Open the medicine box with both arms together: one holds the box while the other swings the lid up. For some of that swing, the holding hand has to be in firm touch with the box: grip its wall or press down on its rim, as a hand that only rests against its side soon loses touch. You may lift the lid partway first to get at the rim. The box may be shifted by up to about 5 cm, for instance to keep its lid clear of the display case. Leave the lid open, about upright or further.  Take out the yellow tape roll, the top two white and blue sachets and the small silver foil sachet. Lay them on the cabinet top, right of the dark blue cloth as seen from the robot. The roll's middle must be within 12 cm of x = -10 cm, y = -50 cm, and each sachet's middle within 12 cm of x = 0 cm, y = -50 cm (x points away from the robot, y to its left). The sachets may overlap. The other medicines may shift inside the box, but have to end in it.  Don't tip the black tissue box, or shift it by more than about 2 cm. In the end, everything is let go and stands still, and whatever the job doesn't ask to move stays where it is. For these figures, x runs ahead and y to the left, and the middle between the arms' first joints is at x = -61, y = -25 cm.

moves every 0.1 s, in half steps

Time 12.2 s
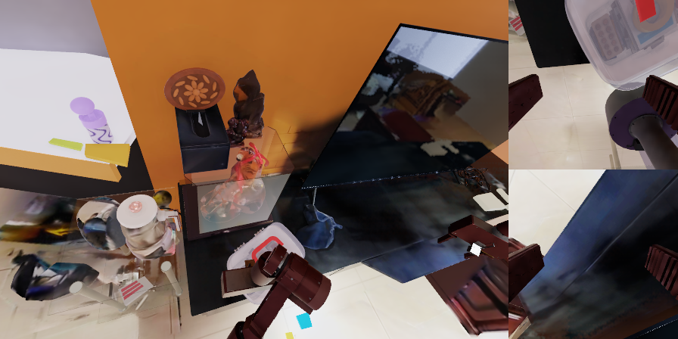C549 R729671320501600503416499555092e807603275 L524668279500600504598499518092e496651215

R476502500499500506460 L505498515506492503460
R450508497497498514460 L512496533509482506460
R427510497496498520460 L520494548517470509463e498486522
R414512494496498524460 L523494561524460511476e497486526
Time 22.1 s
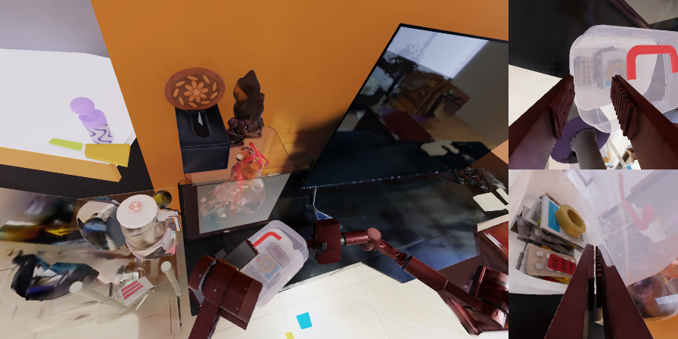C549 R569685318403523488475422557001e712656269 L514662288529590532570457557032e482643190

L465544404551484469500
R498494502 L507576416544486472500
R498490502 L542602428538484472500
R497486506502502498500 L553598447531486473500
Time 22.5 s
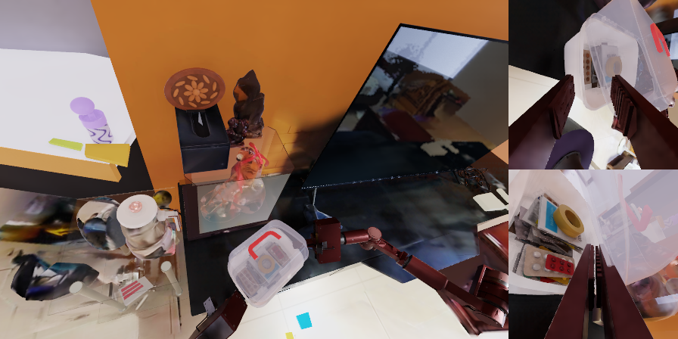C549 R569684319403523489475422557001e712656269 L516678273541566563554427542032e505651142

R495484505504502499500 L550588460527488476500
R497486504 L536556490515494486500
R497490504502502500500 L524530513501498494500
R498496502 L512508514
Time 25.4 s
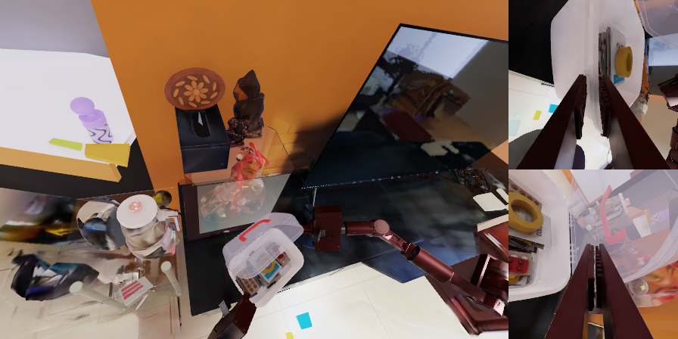C549 R560668327404529503476416548001e710650276 L526694278543556571545419537010e524659139

R464464540513508494500
R464470542511508494500
R466478541509508494500
R471484535509506496500
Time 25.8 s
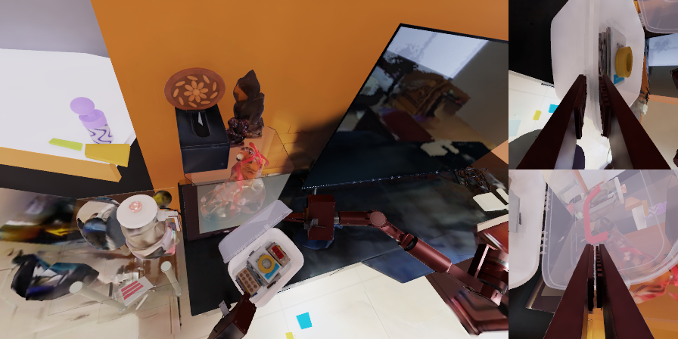C549 R553662336406533511475413543001e703644281 L526694278543556571545419537010e524659139

R474488530507504497500
R482494519504504499500 Le493494495
R490496512 Le491494494
R495498507e498486512
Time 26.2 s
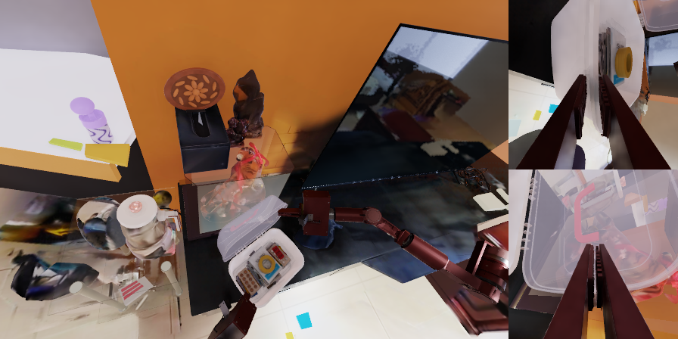C549 R550661340407533514475412541001e699640282 L527694278543556571546419537010e524659139

Re504490511
hold
hold
R517496495 L500498500500500500518
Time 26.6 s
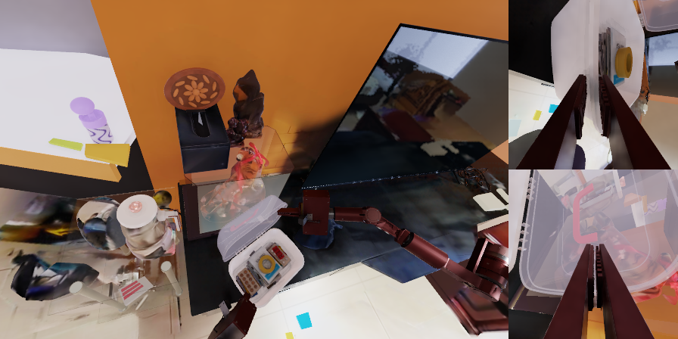C549 R550661340407533514475412541001e701640284 L527694278543556571546419537016e523658139

R532490492 L500498500500500500518
R566482482 L494492489500500500505
R597474471 L488484477498502500500
R624476468503500494500 L484466479486512508500
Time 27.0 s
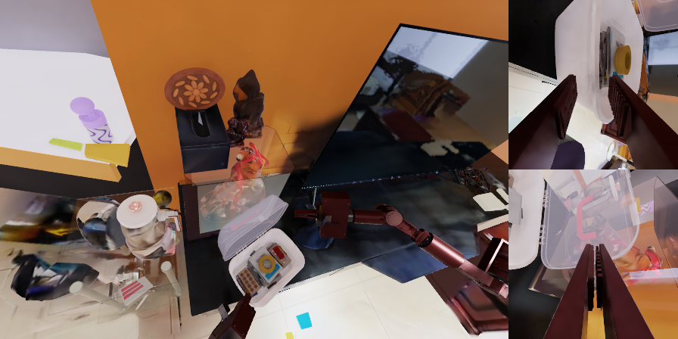C549 R566655335407533514475412541001e719643287 L525692275545558568546420538028e519657139

R639474465501500492500 L484450485476520518500
R649488477499500482540 L489448504473518527500
R653504486497502471540 L499452518468514533500
R652510492498502467540 L510464532469510537540
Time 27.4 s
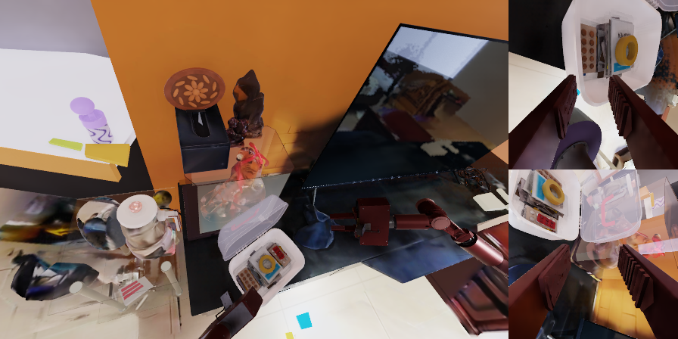C549 R598654329413548513462419544051e748639291 L525682276538580546565442549039e498653156

R652512493498502467540 L518474544471506537540
R652514493496502465532 L533486555482498543529
R652514493496502465514 L541494565493492550512
R652512493496502465500 L549498564503488560500
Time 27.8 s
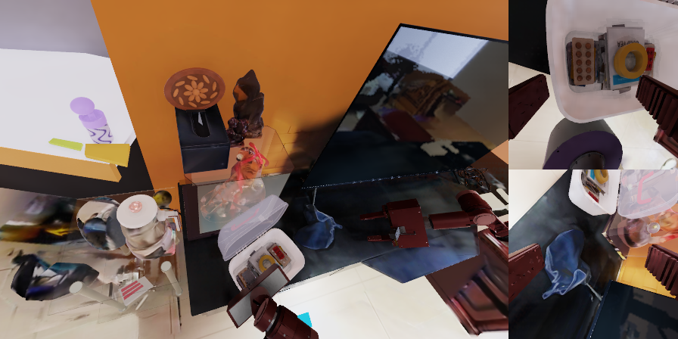C549 R631657327429570513443433547091e769627293 L533681287504593535577474559080e493654189

R654512494494502464500 L546496568514484570500
R652510493494502464500 L553500567519488561500e582526619
R652510493496502465500 L555502567523494553500e585522593
R652510492496502465500 L542506548522496537500
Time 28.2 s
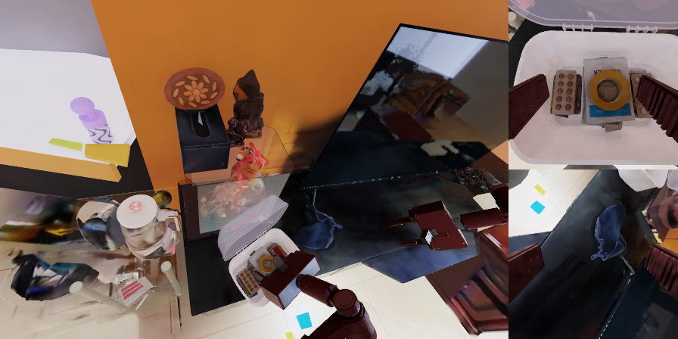C549 R664659325451586511428453550091e786613291 L543682300463580546577499563080e507658213

R652512492494502464500 L528504534521500520500
R652510492494502466500 L511502516510500510500
R652510492494504466500e561438469 L504500503
R652510492496504465500e555440467 Le510508490
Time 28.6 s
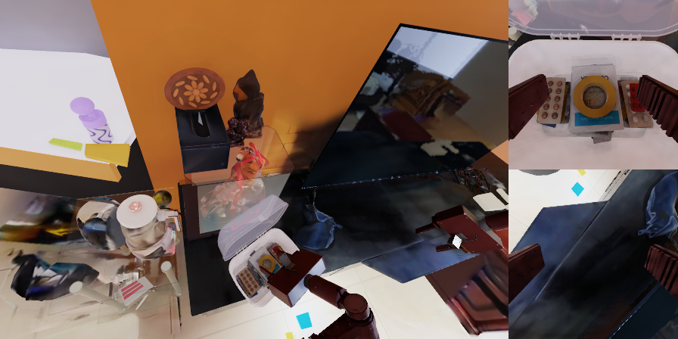C549 R697662322476597507419476554091e799601285 L546683304457574551577501564080e510659215

R652508492496502465500 Le511510486
R627508493495502471500
R605508493496502475500
R580506495497502481500
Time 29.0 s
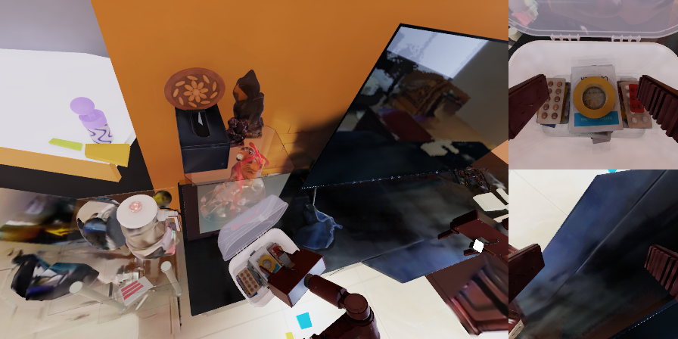C549 R723664320496600504417495555091e807594278 L546683304457574551577500564080e511660214

R562504497498502487500
R531500500499500494500
R506500499 Le506508489
Le506506489
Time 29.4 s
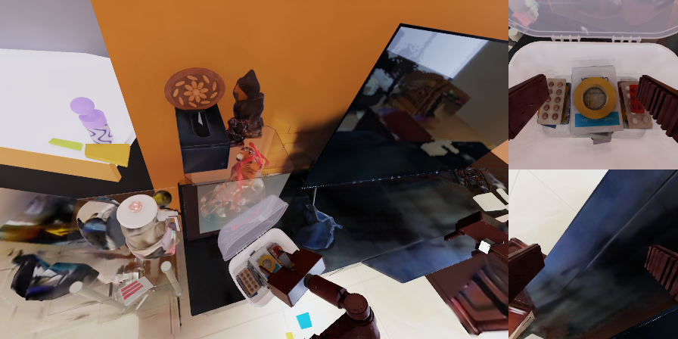C549 R729664320501600503417499555091e808593276 L546682304457574551577501564080e512660213

hold
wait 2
L499514504500502500500
L497530508
L497544508500502500500
